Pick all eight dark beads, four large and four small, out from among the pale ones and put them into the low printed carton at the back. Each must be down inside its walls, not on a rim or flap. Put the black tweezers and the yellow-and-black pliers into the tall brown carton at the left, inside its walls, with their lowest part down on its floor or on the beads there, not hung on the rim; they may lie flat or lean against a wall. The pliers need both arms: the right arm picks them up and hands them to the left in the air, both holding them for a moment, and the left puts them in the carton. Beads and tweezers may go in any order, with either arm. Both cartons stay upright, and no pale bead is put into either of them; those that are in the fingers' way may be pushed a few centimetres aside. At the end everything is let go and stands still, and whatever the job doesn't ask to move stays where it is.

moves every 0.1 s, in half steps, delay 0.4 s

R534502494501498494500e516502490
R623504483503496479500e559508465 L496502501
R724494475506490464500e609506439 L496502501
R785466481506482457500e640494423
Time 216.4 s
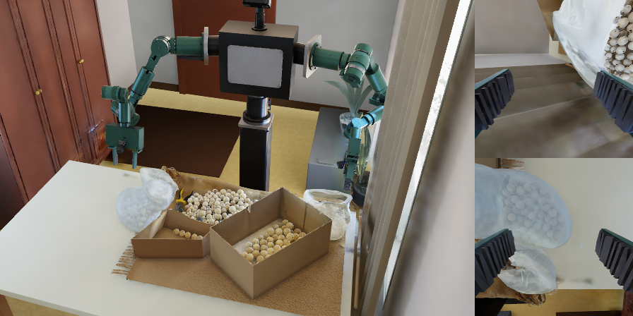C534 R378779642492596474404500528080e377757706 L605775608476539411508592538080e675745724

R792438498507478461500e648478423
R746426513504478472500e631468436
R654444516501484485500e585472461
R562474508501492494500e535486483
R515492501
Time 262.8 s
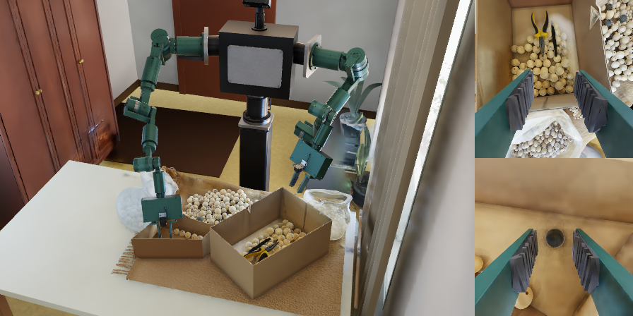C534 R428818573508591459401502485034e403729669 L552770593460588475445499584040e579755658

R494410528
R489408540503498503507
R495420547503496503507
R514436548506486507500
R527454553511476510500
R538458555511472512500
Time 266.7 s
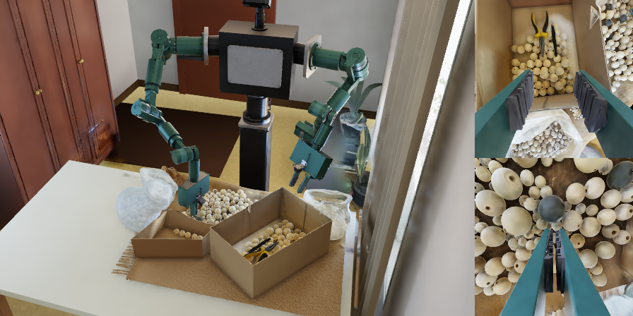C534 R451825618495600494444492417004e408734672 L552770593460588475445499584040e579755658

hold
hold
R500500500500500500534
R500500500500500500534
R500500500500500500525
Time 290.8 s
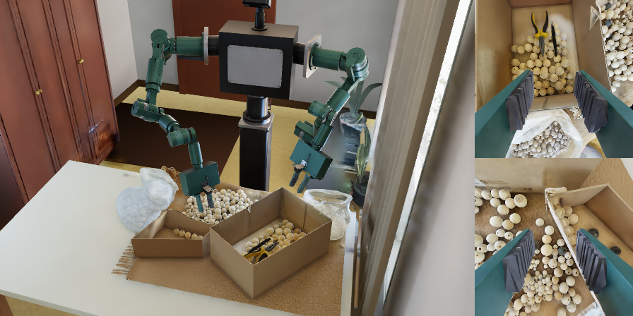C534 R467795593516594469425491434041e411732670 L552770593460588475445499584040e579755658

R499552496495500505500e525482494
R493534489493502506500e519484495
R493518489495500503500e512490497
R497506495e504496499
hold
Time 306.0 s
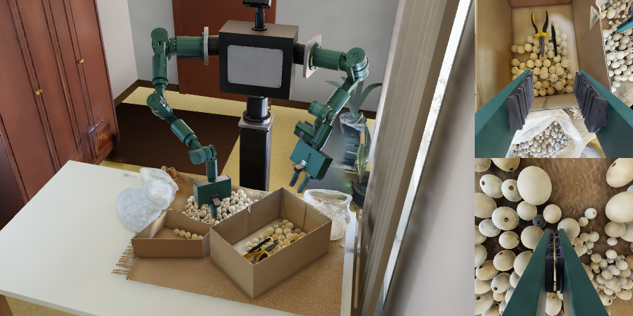C534 R472826617502599486410496456003e420726668 L552770593460588475445499584040e579755658

R508500492
R504500493
R505498495
R505500495
R506500492
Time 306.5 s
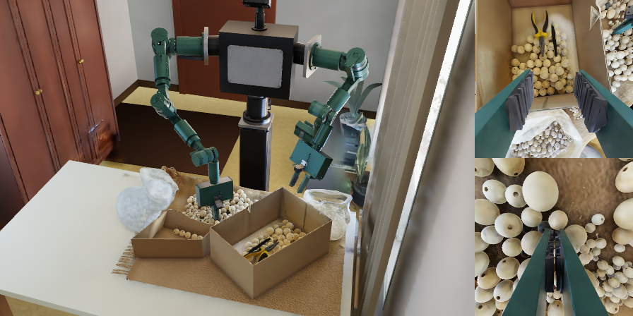C534 R474828616502599487410496456003e424726668 L552770593460588475445499584040e579755658

R503500495
hold
hold
hold
R500500502502500500525
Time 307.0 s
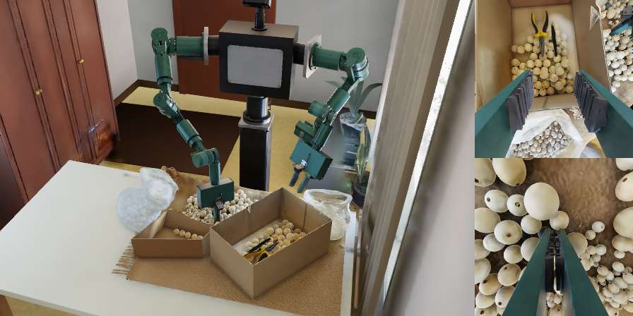C534 R475828614502599487410496456003e427725668 L552770593460588475445499584040e579755658

R500500502502500500525
R502500500500502500517
R500500500500500500505
hold
hold
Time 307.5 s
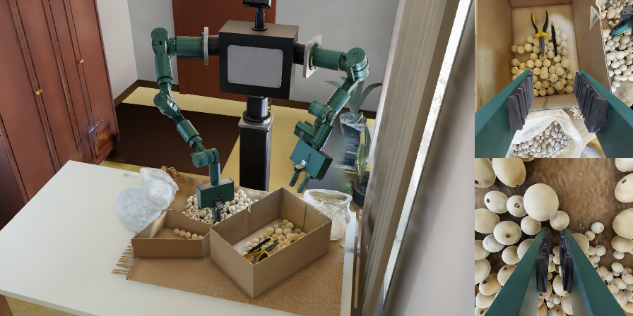C534 R475828614502599487411496456017e428724668 L552770593460588475445499584040e579755658

hold
R500502500
R500504500
R500506500
R500506500
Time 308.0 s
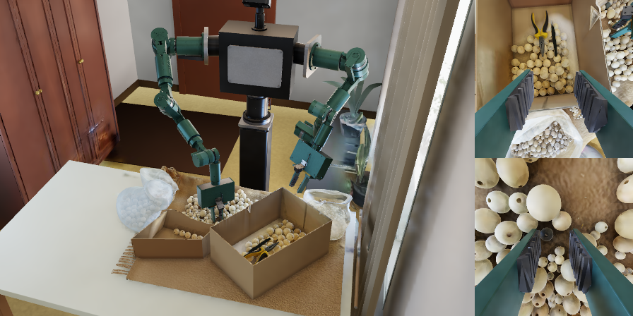C534 R476828614502599487411496456028e428724668 L552770593460588475445499584040e579755658

R500506500
R500506502
R500506500
R500506500
R500504500
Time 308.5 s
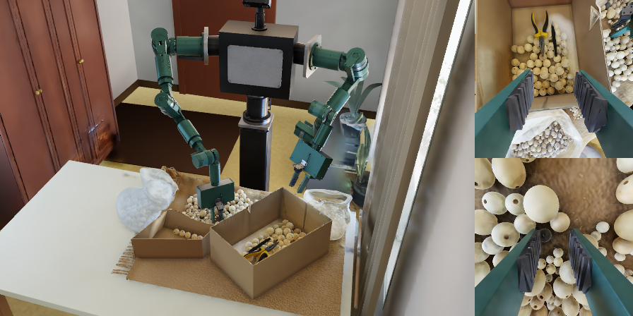C534 R476828614502599487410496456028e429724668 L552770593460588475445499584040e579755658

R500504500
R500506500
R500506502
hold
R500502500
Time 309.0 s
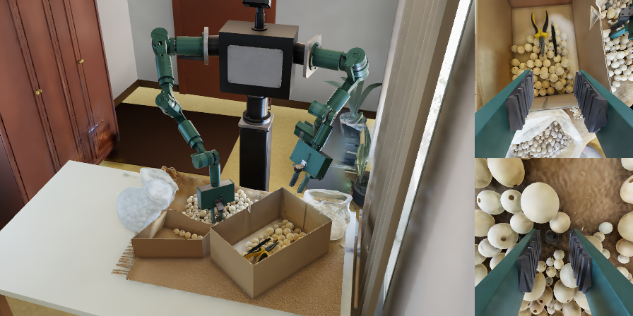C534 R476830614502599487410496456028e430725669 L552770593460588475445499584040e579755658

R500504498
hold
Re495508503
Re492508502
hold
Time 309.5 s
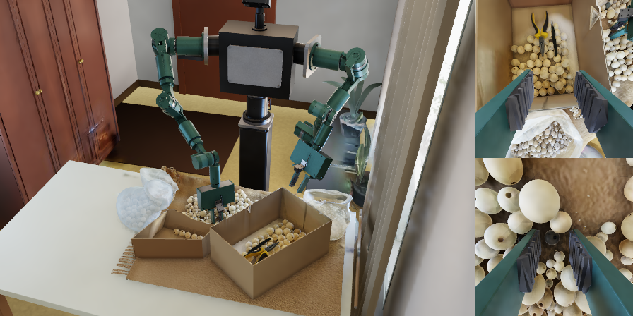C534 R476831614502599487410496456028e431725669 L552770593460588475445499584040e579755658

hold
hold
hold
hold
hold
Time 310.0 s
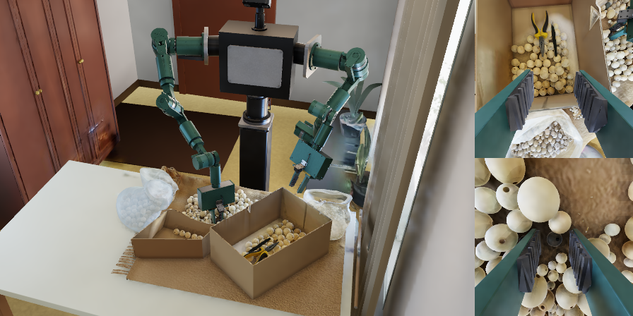C534 R476831614502599487411496456028e431726670 L552770593460588475445499584040e579755658

hold
hold
R500498500
R500496500
hold
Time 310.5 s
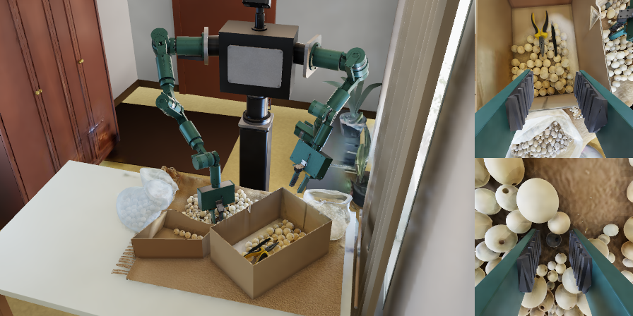C534 R476831614502599487410496456028e431726670 L552770593460588475445499584040e579755658

hold
R499500506
R501500512
R498502511
R499502504
hold
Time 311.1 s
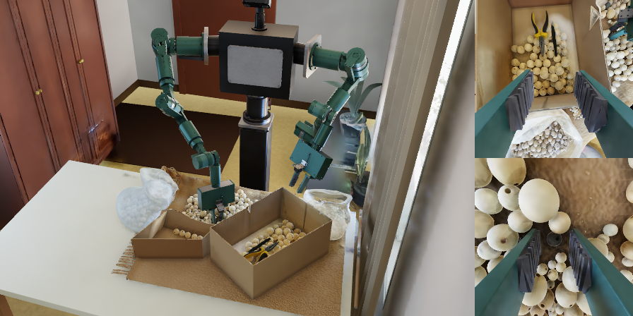C534 R476830614502599487411496455028e431726670 L552770593460588475445499584040e579755658

R503498495
R506498490
R506498492
R506500499
hold
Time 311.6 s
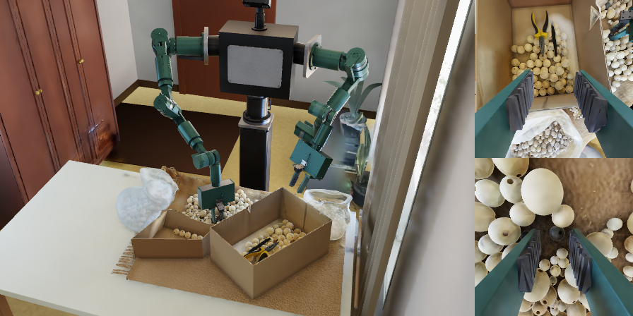C534 R476831616502599487411496455028e428727670 L552770593460588475445499584040e579755658

hold
hold
hold
hold
R500502500500500500473
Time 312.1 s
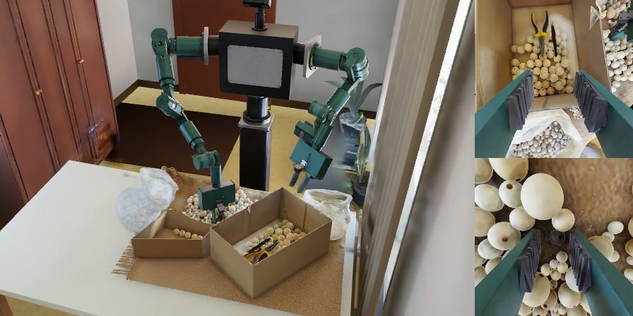C534 R477831615502599487410496456028e431726670 L552770593460588475445499584040e579755658

R500500500500500500473
R500500500500500500482
R500500500500500500488
R500500500500500500488
R500502500500500500488
R500480500
R500460500
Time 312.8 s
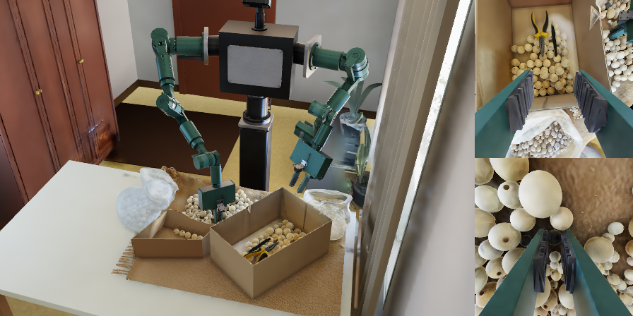C534 R477831615502599487410496456014e431726670 L552770593460588475445499584040e579755658

R498474499
R496494499
hold
hold
R494458493491508496490
R487418487484514492490
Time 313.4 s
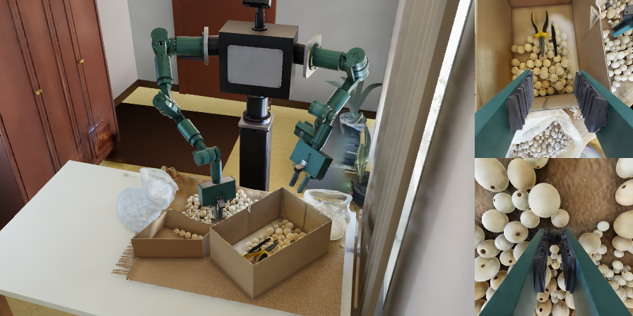C534 R477826615502599487411496455014e426725668 L552770593460588475445499584040e579755658

R455422468484512492490
R435436452484510494490
R429444445486510493490
R429446445486510493490
R427448444486512495490
R429448443486512495490
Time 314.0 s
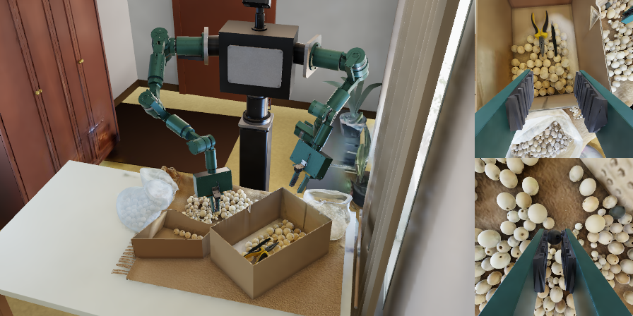C534 R472812611507597477407497463014e411723666 L552770593460588475445499584040e579755658

R431446445486510493490
R429446445488510493490
R429448445488512493490
R431446443486512493490
R459468467491506496490
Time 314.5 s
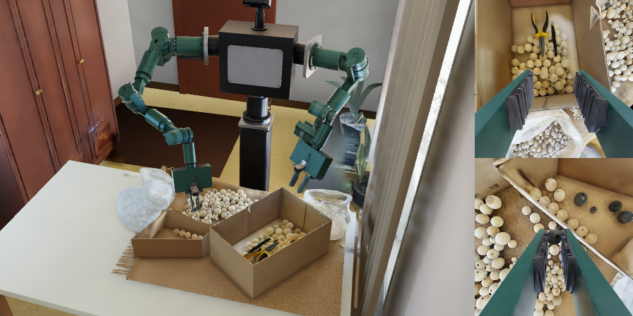C534 R454798596509593464404498473014e393717665 L552770593460588475445499584040e579755658

R487492491
hold
hold
hold
R501502496e504502499
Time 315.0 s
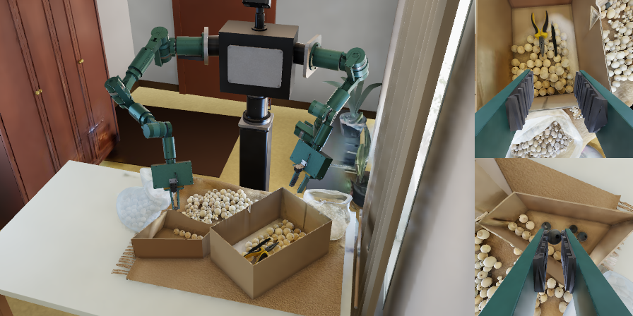C534 R439787584510588454402501481014e381712667 L552770593460588475445499584040e579755658

R504512483e516506496
R506526466499500496490e528512495
R507538453e538520495
R503552452499500496490e550524494
R502562456e552526496
R494574466e555526497
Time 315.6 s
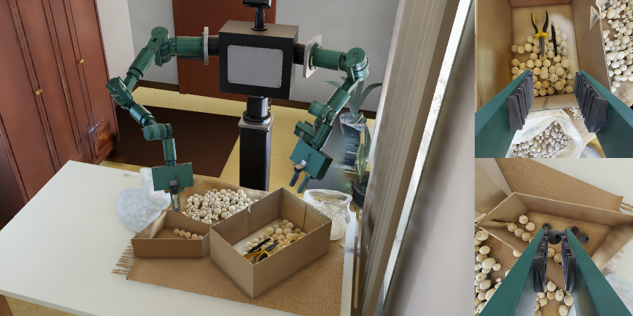C534 R439789582511588454402502480014e384713666 L552770593460588475445499584040e579755658

R493578481e555524499
R488580495500502502490e550522502
R489572505503502503490e546518503
R492558510e538514503
R496534509502500501490e519508502
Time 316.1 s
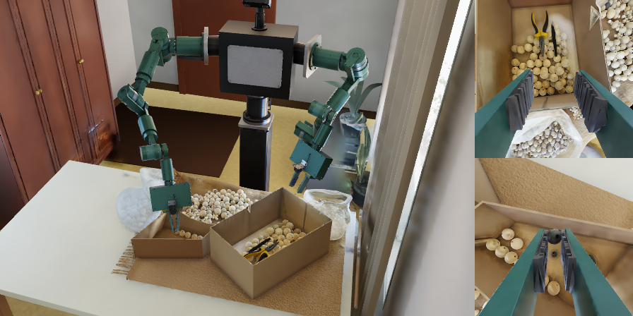C534 R438805570512587453402503480014e397719665 L552770593460588475445499584040e579755658

R499514504e508504500
hold
hold
hold
hold
